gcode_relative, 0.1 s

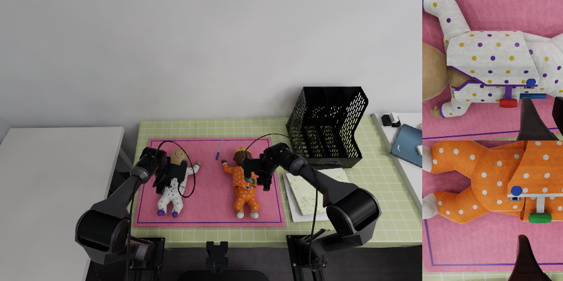R 249 -143 109, 2 10 -99, 100 -3 1, 37. L 242 224 117, 2 0 -100, -99 15 -2, 21. Camera -85 37 934, 53 1 -85, -2 -100 -2

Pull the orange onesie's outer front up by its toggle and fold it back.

T2 G91 G1 X0.1 Y5.1 Z0.6 A0.0 B-0.2 C0.0 S36.3
